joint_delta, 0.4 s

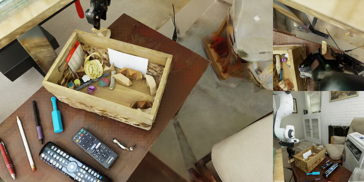R joints 36 35 -1 -157 -28 184 42, 200 204 67, -15 -6 -99, -37 93 0, 41. Camera 641 -85 545, -31 33 -89, 74 68 -1

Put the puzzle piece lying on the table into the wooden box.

R510521492518494508504499
